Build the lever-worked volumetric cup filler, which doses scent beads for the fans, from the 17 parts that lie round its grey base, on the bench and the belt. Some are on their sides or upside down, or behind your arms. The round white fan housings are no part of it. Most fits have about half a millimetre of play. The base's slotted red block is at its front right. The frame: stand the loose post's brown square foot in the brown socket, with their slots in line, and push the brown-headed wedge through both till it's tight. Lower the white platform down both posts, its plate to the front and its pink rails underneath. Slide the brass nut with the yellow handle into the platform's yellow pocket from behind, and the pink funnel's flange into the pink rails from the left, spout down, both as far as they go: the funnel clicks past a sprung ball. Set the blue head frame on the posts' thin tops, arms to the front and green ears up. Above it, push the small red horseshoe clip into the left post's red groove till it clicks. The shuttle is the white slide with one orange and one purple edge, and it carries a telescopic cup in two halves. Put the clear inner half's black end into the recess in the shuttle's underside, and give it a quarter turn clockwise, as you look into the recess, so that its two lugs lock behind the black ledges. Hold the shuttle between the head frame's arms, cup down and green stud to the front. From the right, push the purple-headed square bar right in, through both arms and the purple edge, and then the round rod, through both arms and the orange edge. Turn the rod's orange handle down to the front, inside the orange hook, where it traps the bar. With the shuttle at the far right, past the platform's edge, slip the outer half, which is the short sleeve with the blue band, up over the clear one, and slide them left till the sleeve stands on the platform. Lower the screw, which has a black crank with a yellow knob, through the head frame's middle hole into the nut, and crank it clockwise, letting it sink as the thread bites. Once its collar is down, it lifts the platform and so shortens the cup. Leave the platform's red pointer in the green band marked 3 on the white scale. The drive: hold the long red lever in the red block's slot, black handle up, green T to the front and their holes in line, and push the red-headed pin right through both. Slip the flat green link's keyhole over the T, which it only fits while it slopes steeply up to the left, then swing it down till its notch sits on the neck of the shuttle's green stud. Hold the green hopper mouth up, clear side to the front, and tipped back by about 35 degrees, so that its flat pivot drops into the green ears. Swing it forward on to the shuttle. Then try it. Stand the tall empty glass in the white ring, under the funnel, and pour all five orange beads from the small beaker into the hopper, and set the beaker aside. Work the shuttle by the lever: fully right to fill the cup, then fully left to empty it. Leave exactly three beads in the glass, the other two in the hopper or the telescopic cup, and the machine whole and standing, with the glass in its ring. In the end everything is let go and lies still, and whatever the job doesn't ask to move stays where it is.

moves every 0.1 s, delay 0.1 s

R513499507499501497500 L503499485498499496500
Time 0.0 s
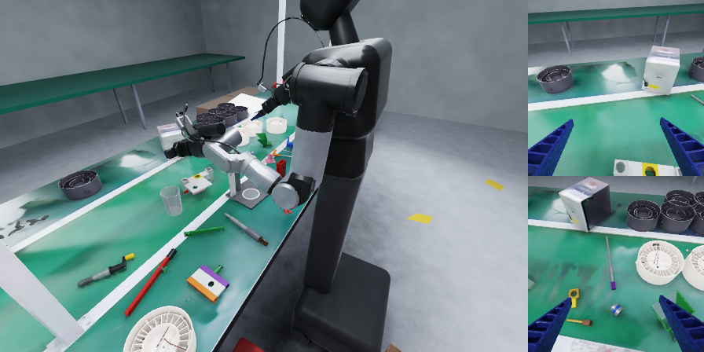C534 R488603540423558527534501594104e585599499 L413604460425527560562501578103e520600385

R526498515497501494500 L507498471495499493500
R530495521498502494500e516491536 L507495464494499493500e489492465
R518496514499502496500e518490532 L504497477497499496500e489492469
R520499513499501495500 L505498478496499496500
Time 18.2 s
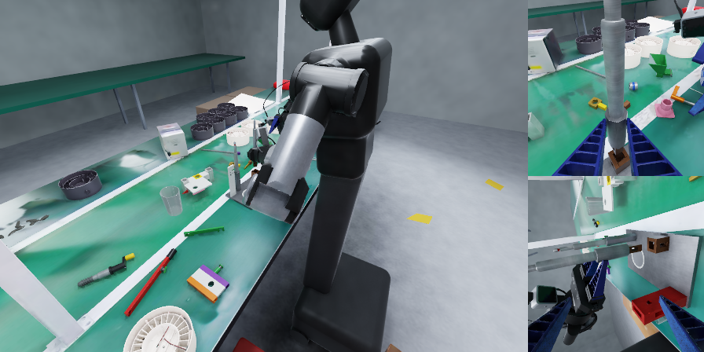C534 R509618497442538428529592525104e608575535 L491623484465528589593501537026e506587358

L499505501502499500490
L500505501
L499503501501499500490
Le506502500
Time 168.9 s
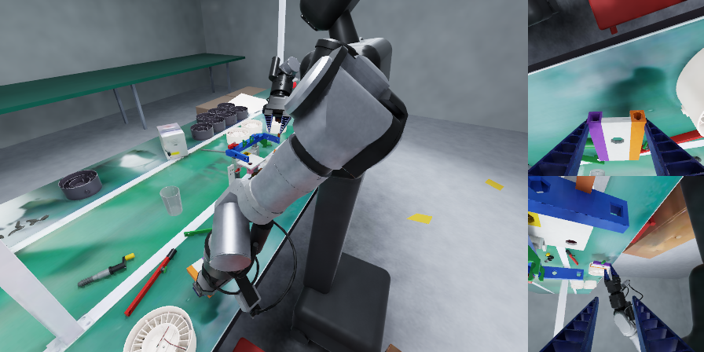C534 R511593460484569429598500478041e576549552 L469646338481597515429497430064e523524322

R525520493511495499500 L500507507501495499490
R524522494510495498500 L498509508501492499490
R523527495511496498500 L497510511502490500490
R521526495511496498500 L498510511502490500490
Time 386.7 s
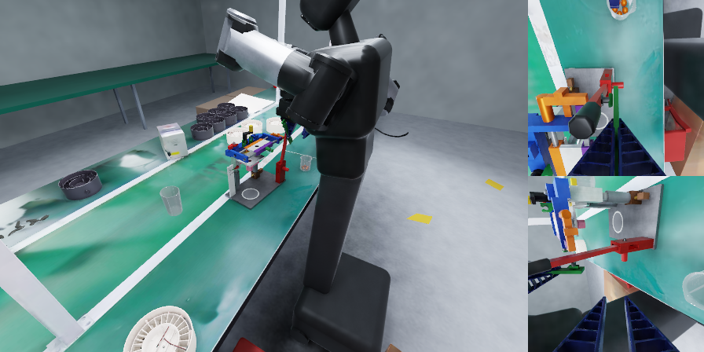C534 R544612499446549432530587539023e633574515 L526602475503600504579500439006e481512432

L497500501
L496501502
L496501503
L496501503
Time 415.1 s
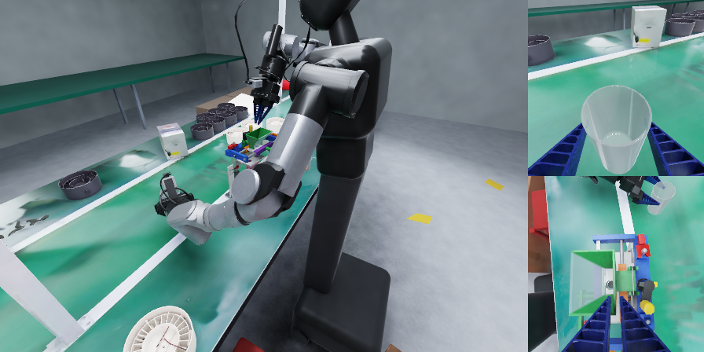C534 R493584464468585458421501562013e549534543 L410642430449525582585500552067e498583358

hold
hold
L506490499499501500490
L512479499499502500490
L523476502499505500490
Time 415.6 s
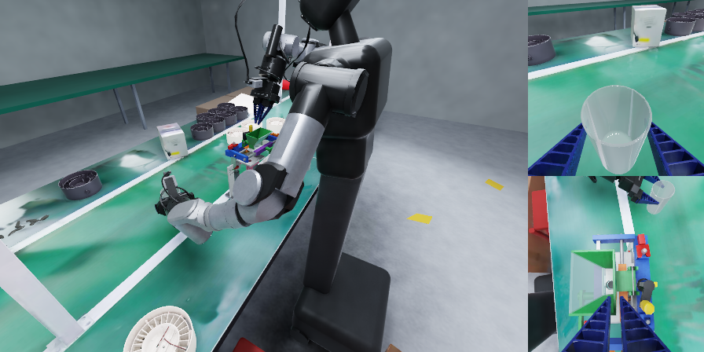C534 R493584464468585458421501562013e549534543 L412640429449526582585501552067e500581355

L531480503499507500490
L535486503499507500490
L536490502499507500490
L532493502499506500490
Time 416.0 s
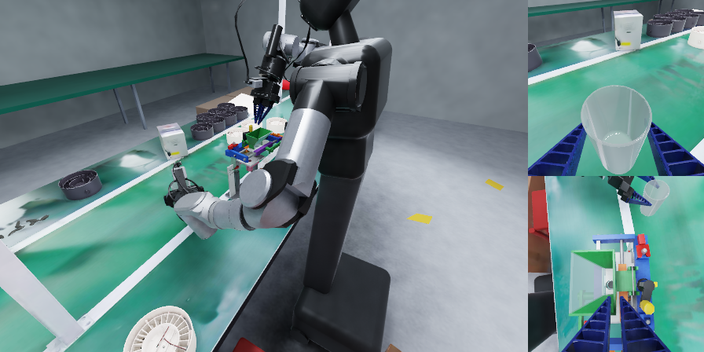C534 R493584464468585458421501562013e549534543 L424633429457528586590502544067e505575344

L532495501500506500490
L534496502500506500490
L536498501499506500490
L522498501500504501490
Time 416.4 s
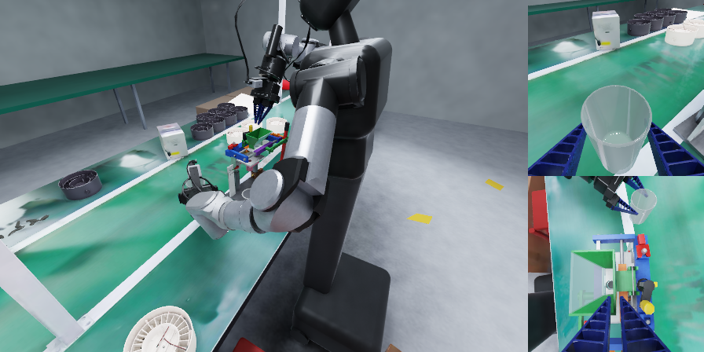C534 R493584464468585458421501562013e549534543 L440631430466529589594502535067e511572338

L522499501500504500490
L531498502500506500490
L538500502500507500490
L524499501500504500490
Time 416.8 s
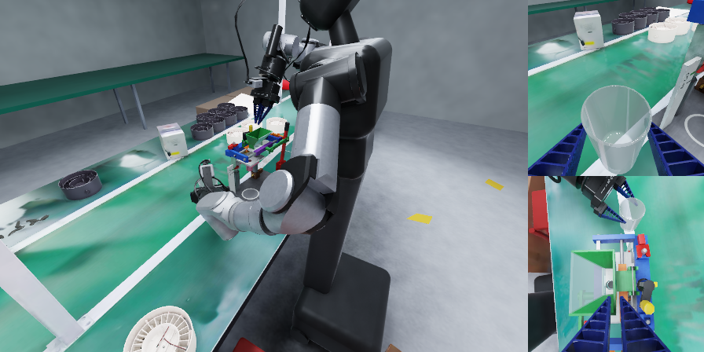C534 R493584464468585458421501562013e549534543 L452631430472529591596503528067e516570335

L523499501501504500490
L530500502501505500490
L537502502501506499490
L524500502501504500490
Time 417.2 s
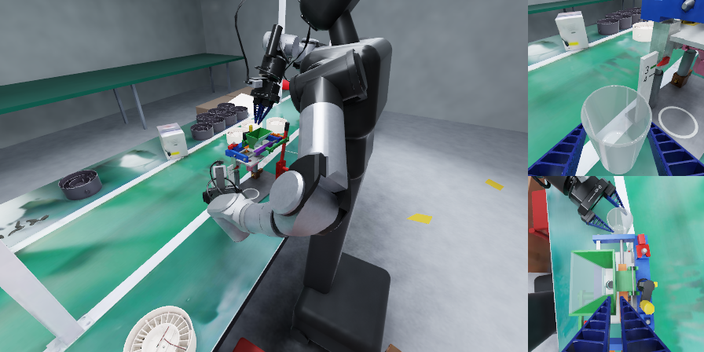C534 R493584464468585458421501562013e549534543 L462632430477529593597503523067e520569333

L523502503501504500490
L530503504501505500490
L532503504502505499490
L526503506502504499490
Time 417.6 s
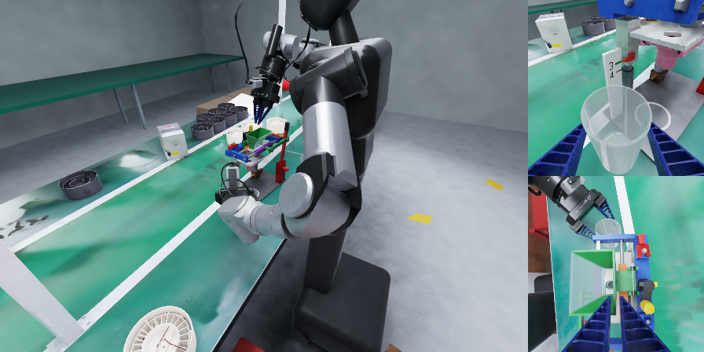C534 R493584464468585458421501562013e549534543 L473633431483528595599503517067e524568332

L520503507501503499490e502500500
L517502507e500499499
L513502505501502500490
L508500503
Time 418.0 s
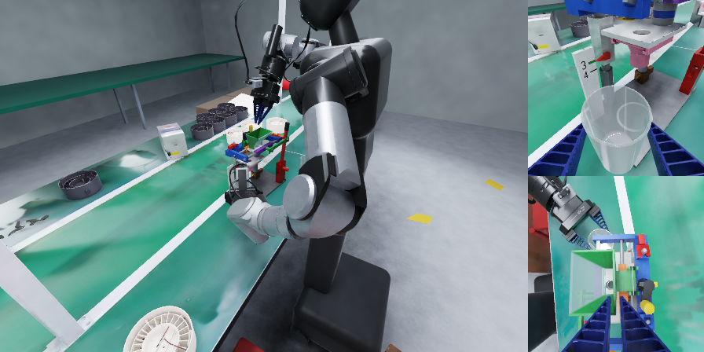C534 R493584464468585458421501562013e549534543 L481634433487527595599502513067e526569332

L505501504
L505501506
L506500507
L505500507501501500490
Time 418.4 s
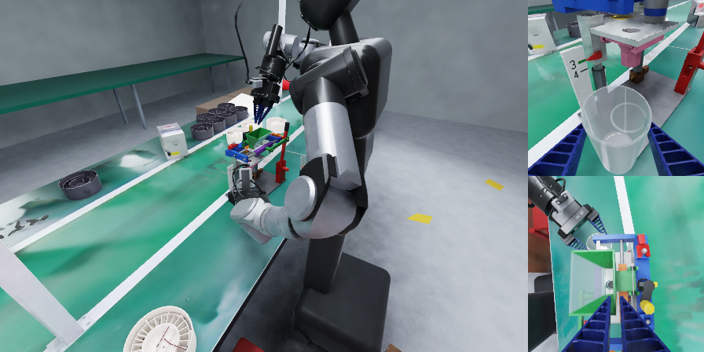C534 R493584464468585458421501562013e549534543 L483635435488527596599502512067e526569333

L505500507
L504500507
L503499505
L501498503
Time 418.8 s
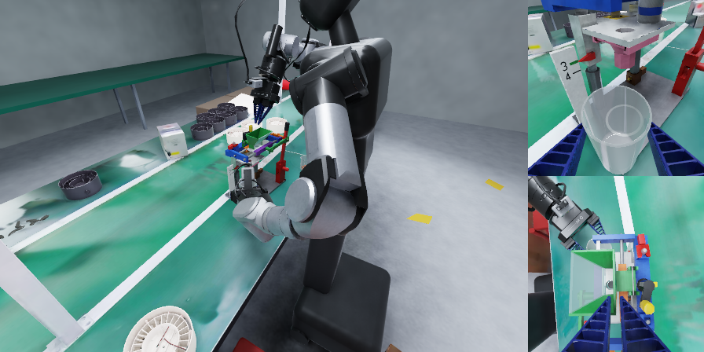C534 R493584464468585458421501562013e549534543 L485636437488527596599501512067e527570333

hold
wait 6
L501500508500501500490
L501500516
L501499519501501499490
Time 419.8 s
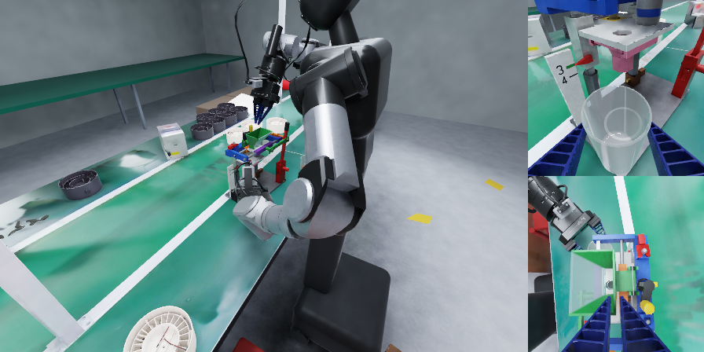C534 R493584464468585458421501562013e549534543 L485636439489526596599502511067e526571334

L502499518
L501500516500501500490
L501500514
L500500512
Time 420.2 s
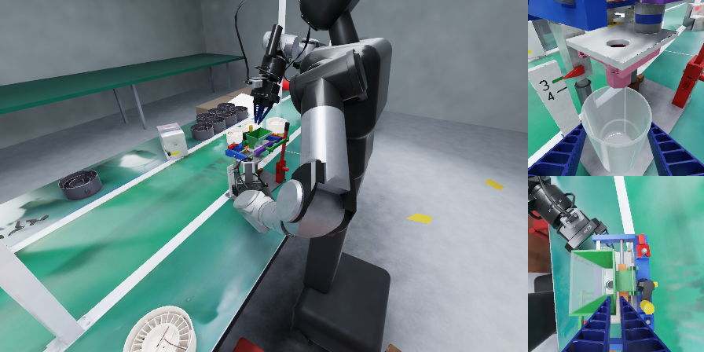C534 R493584464468585458421501562013e549534543 L486636447490526596600501510067e523574336

L500500506
L500499505
L500500506500501500490
L501500507
